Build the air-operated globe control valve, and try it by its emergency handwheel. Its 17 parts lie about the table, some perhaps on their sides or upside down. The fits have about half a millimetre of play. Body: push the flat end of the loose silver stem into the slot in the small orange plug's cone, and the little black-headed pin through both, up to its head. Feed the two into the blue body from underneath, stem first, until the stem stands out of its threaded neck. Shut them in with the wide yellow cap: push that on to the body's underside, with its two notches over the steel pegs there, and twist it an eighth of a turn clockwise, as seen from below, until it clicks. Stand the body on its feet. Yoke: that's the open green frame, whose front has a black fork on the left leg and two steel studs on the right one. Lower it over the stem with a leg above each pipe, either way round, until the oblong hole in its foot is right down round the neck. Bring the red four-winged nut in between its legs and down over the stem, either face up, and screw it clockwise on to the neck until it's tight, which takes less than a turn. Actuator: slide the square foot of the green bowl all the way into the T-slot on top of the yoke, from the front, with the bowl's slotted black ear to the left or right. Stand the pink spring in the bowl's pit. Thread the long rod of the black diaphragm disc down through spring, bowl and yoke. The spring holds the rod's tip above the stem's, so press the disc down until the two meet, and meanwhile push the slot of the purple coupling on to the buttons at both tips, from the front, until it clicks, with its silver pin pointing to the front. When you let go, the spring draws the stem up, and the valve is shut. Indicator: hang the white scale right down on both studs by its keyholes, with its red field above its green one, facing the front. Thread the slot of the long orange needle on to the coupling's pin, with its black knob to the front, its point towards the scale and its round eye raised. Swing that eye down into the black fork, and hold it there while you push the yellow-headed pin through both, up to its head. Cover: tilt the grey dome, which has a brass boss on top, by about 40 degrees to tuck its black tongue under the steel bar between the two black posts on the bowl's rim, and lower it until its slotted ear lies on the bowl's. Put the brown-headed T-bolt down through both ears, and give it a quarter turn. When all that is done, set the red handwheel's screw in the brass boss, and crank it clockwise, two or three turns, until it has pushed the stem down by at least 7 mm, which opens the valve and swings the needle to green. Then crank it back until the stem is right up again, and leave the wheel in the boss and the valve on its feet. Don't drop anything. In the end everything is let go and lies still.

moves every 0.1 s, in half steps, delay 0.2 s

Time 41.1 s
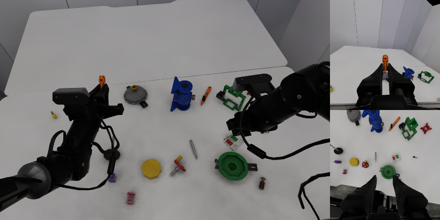C553 R547622329486596524596508525039 L460609354513509599598483489009

R450558537488502495500
R463544530492502495500
R465546527492502495500
R463552526492500495500
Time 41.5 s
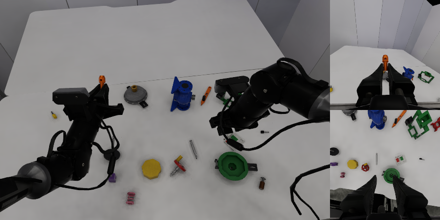C553 R541630333488598518597507525039 L460609354513509599598483489009

R457564530491500493500
R467550523492500495500
R468552519492500495500
R466558519493500493500
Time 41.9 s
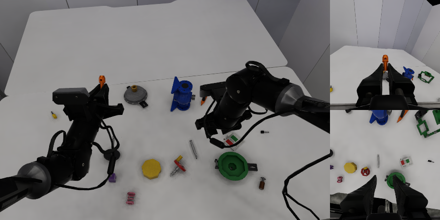C553 R535640337491599511597506524039 L460609354513509599598483489009

R462566518491502493500
R470552513495502493500
R477546510496500496500
R481540508496500496500
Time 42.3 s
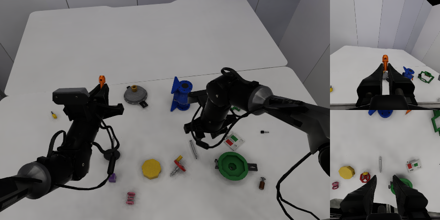C553 R529650339495600505597503523039 L460609354513509599598483489009

R483536510
R485532508498500496500
R487526507
R489520507498500498500
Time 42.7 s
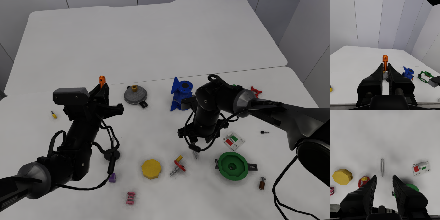C553 R526658339498600501597502523039 L460609354513509599598483489009

R491516507
R491514507
R492514503498500498500
R489516505
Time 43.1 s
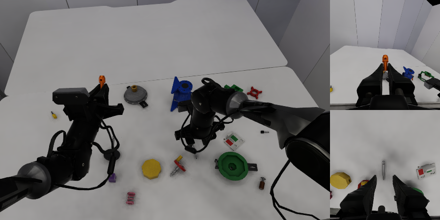C553 R525661340499600500597501523039 L460609354513509599598483489009

R494512503
R496506502
R498500504
R498500504
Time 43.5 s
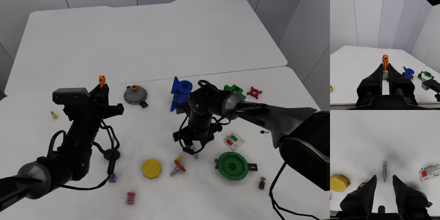C553 R524663340500600499597501523039 L460609354513509599598483489009

R498498504
R498500504
hold
hold
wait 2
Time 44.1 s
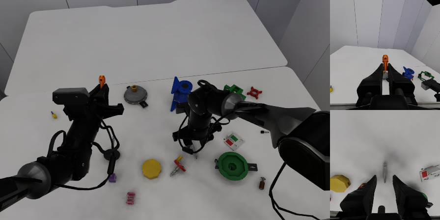C553 R524663340499600499597501523039 L460609354513509599598483489009

R501498506
R501496512
R502496516
R506496517
R510498515
R513498507
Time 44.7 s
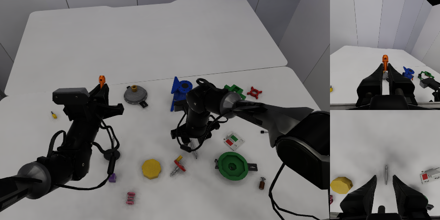C553 R522663343498600501597502523039 L460609354513509599598483489009

R514500503
R512500499
R512500499
R512500499
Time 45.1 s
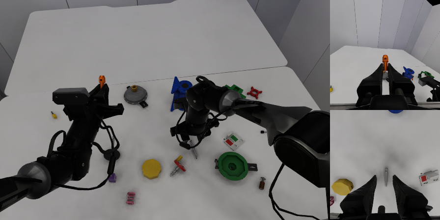C553 R522663344498600501597502523039 L460609354513509599598483489009

R512500499
R510500499
R506500499
hold
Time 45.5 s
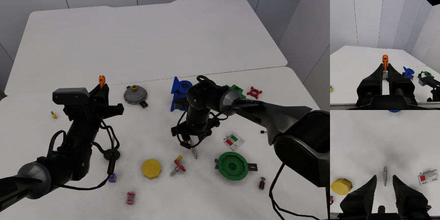C553 R523663344499600500597501523039 L460609354513509599598483489009

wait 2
R502502498500502498500
R504502498
R502502498
hold
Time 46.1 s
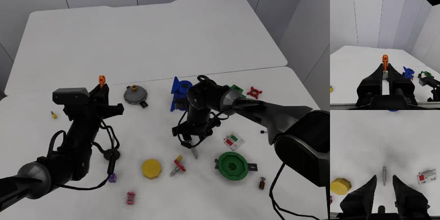C553 R524663344499600500597500523039 L460609354513509599598483489009

hold
R500502496
R500502496
R500502496
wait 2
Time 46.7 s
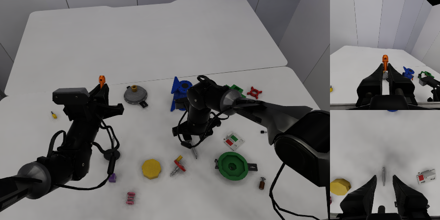C553 R524663344500600500597500523039 L460609354513509599598483489009

hold
hold
hold
R500510502500502502485
R500520502500502502485
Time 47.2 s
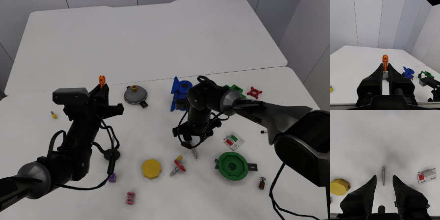C553 R524663344500600500597500522039 L460609354513509599598483489009

R500526502502502502493
R498526502
R498524504502504504500
R495522506
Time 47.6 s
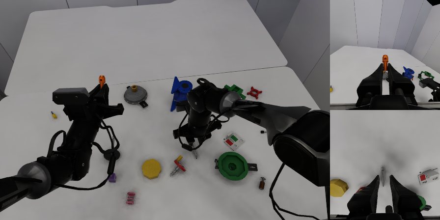C553 R525666343501600499598500522024 L460609354513509599598483489009

R495522506502504504500
R498522504502506504500
R498518504500504504500
R498510504
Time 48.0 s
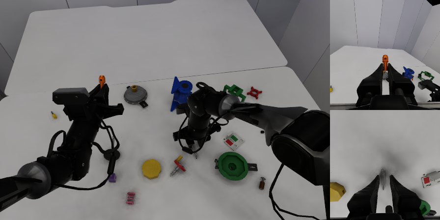C553 R525668343500600500598500521024 L460609354513509599598483489009

R497506506
R495504506
R495504506
R495502506
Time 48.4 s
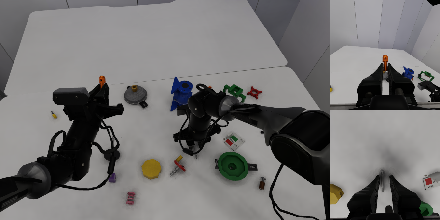C553 R525670343500600500598500521024 L460609354513509599598483489009

R495500506
R496500504
R496498504
R498498502
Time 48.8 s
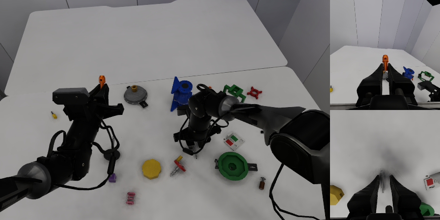C553 R525670343499600499598501519024 L460609354513509599598483489009

hold
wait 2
R500500500500500500476
R500500500500500500476
R500500500500500500490
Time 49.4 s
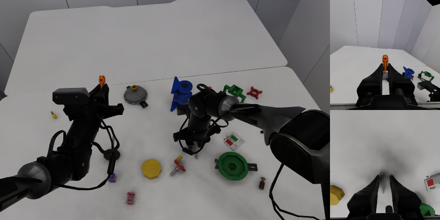C553 R525670343499600500598501520017 L460609354513509599598483489009

R500500500500500500494
R500500500500500500494
R500500500500500500494
hold
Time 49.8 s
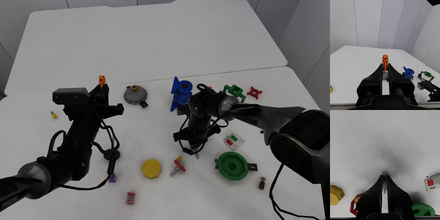C553 R525670343499600500598501520007 L460609354513509599598483489009

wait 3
R500470500 L516496498503502514492
R500440500 L534492498505504529492
R500444498 L530490499505504527492
R503460494 L536486498507504531492
R505484492 L544484499508504535492
R505494492 L553484495510506541492
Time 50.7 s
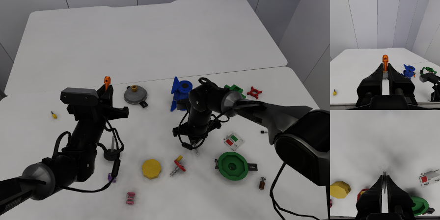C553 R524664344498600501598502520007 L464609353514510599599496487009

R505494494 L555484494511506545492
R505494494 L555484492511506545492
R503494494 L555484492511506545492
R503468514510510503494 L551486489510504543492
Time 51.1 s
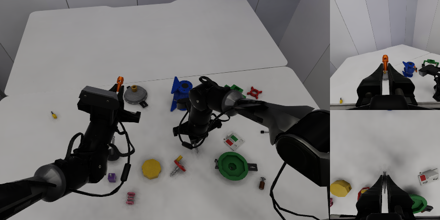C553 R524663344498600501598502520007 L472608352516509598597518483009

R505446533521520506494 L550488487510504543492
R505450533521520506494 L537490492507502531492
R508446537523524506494 L537490490507504529492
R510442541527526507494 L539490488507504531492
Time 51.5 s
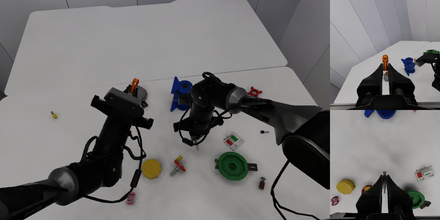C553 R524658346496600505599503514007 L480607350517508598589542481009

R508454535523522506494 L535490490507504527492
R508446537525522509494 L537492488507504531492
R510440537527524511494 L540492484507504533492
R509450533523522508494 L535492488505504527492
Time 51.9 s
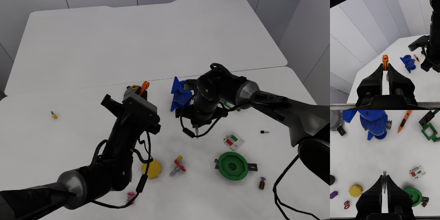C553 R525647351493598520600507501007 L486606347519509598579558480009

R507442533525522511494 L538494484505504529492
R505434533527524513494 L540494482507504531492
R503444526523520512494 L534494485505504527492
R498440524525520515494 L521494492504502517492
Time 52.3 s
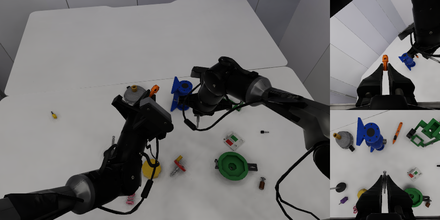C553 R526637356491594533598513489007 L492606344520510597567571479009

R492432521526522519494 L510492499
R492448517523518514494 L506492501
R483440512524518519494 L506492501
R475434505524518521494 L506492501
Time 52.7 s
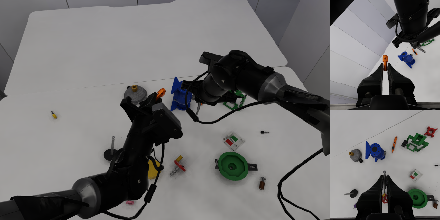C553 R526627359488589544595523479007 L494606343520510597561577479009

R477450504520514518494 L506492501
R472444501520514522494 L506494501
R464438496521516526494 L504498500
R468450497518512520494
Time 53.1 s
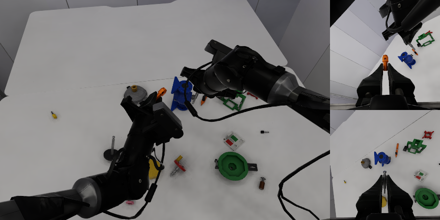C553 R524617360484581556589536472007 L494606343521510597561577480009

R467448492518510522494
R467450492518510522494
R465448490518510524494
R473464493514504518494
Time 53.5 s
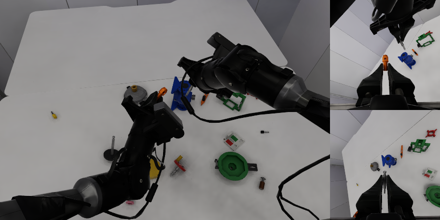C553 R519608359480574564580550468007 L495606343521509597561577480009

R477472494511502513494
R477476494509502513494
R477476492509502513494
R477474494509500513494
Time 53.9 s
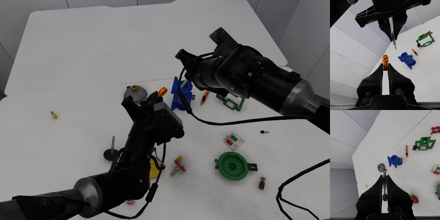C553 R516603358477569568574558467007 L495606343521509597561577480009

R481478494509498511494
R480482496509498509494
R482482496509498507494
R481484494507500507494
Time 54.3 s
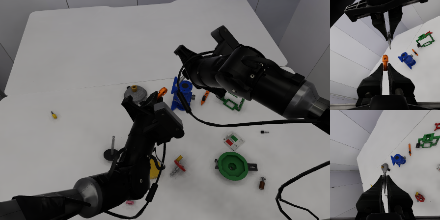C553 R514599357474566571569564466007 L495606343521509597561577480009

R483486494507498507494
R486490497506498505494
R488494499506496503494
R490496499504496500494
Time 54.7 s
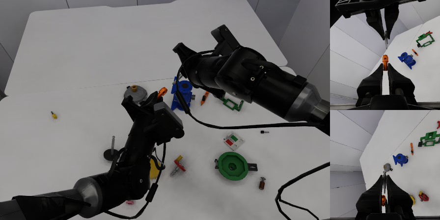C553 R513597356472563572566567467007 L495606343521509597561577480009

R490498499504496500494
R490498499504496498494
R492498501
R494498501
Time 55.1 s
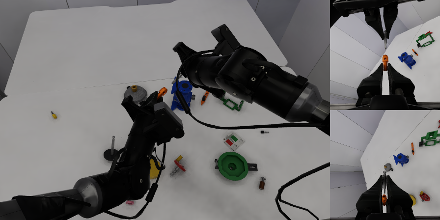C553 R513596356472563573566568467007 L495606343521509597561577480009

hold
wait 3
R494506497506498505494
R490508495509496511494
R489512493512496515494
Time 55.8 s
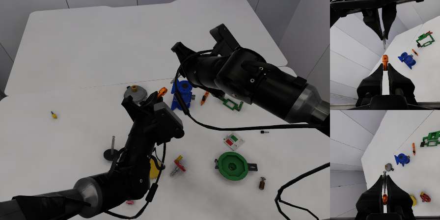C553 R512596356471561573566568469007 L495606343521509597561577480009

R491506493512496515494
R494498495509498511494
R498494496505498507494
R502494496
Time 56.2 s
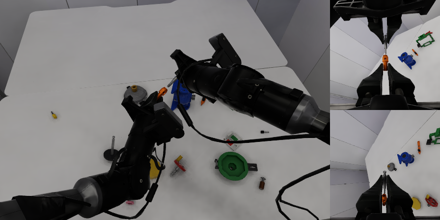C553 R510598355465554576562574476007 L495606343521509597561577480009

R502496496
R504498498
R504498498
R504498498
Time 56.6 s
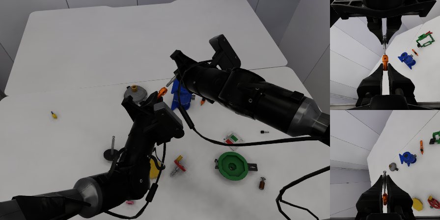C553 R509598355464553577562575477007 L495606343521509597561577480009

hold
hold
hold
hold
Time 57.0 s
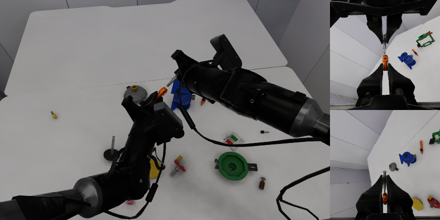C553 R510598355464553577561576477007 L495606343521509597561577480009

R498502498496502500494
R496502498494502497494
R498504498494502497494
R496506496
R494510495
R494510495
R494510497
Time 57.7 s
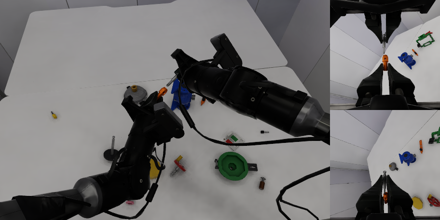C553 R509597354464553576561575476007 L495606343521509597561577480009

R494510497
R494512497
R494512497
R494510497
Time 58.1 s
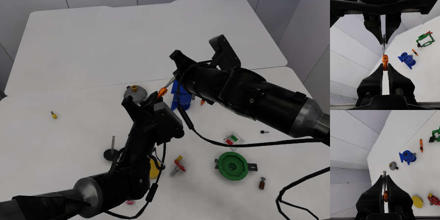C553 R509597354464554576561576476007 L495606343521509597561577480009

R494510497
R494512497
R496510498
R496512498
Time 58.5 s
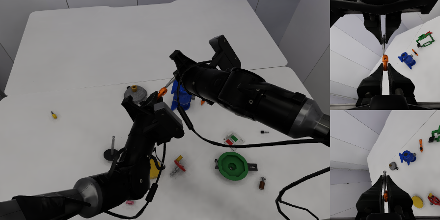C553 R509597354464554576561576475007 L495606343521509597561577480009

R494510499
R496508500
R496506498
R496506498 L500496500
R498506498 L500496500
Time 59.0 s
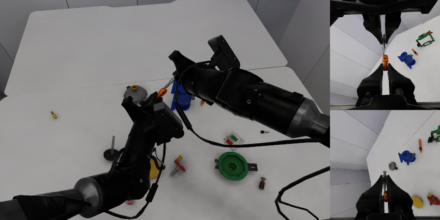C553 R509598354465554576561575475007 L495606343520510597561576480009

R498504498
R498504498 L500496500
R498504498
R498504498 L500496500
R498504498
L500496500
hold
L500496500
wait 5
R500502500500500502494
R504504500500498504494
R504504502499498506494
R506502505499498508494 L500494502
R504500504507494513494 L500492502
R502498504514490518494 L500492500
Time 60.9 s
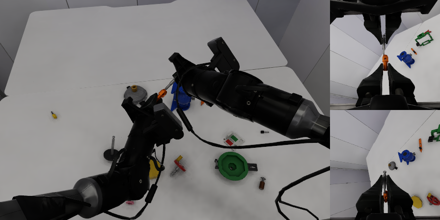C553 R509599354464554576561575475007 L494607343521511597561577478009

R500492504516490518494 L500494500
R496488504514492516494 L500494500
R498486502505498507494 L502494500
R498484500498502500494 L502494500
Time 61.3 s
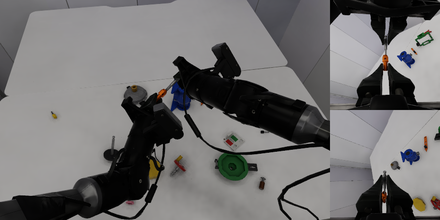C553 R509600354457547577557581482007 L494607343520511597561577479009

R500486498491506493494 L502496500
R502488496483510488494
R504496496480512484494
R504500498478512484494 L502504500
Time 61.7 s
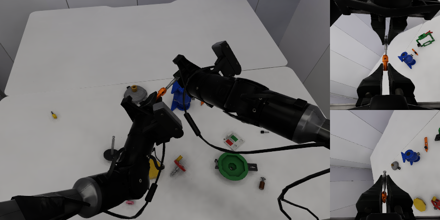C553 R509599354461551576559578478007 L494606343520509597561577480009

R502502498481510486494 L500506500
R500504500485508490494 L500504500
R498504502490504495494 L500504500
R496504504494502499494 L500504500
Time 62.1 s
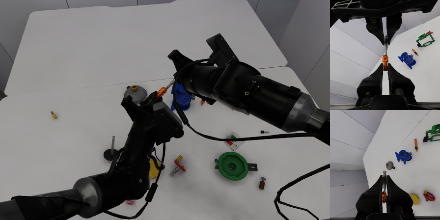C553 R509599354469561573564570469007 L494606343520509597561577480009

R496500504500500504494 L500504500
R494498503505498509494 L502504500
R496498502509496511494
R496496500510494515494
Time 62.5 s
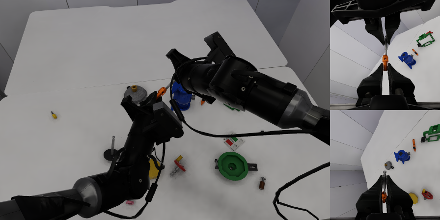C553 R509599354470562573564569467007 L494606343520510598561576480009

R496496500510494515494
R496498498509494513494
R496496498505496509494
R496496498503498506494
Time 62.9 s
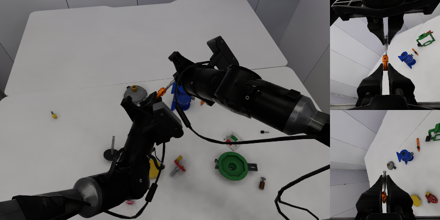C553 R509600354465556575561574473007 L494606343520510597561576480009

R496496498
R496496498
R496494498
R496494498
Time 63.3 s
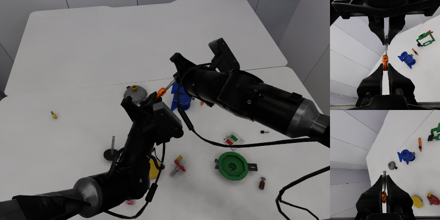C553 R509600354464555575560575474007 L494606343520510597561576480009

R496494498
R496494498
R494496495
R490496495
R489496493
R485498490500496502494
R485498490
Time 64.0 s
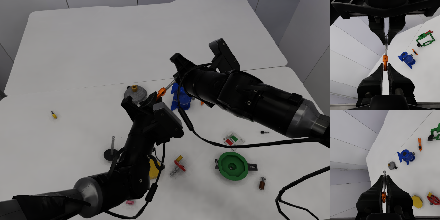C553 R509600354464555576560575474007 L494606343520510597561576480009

R483500488
R481500488
R481500486
R479502486
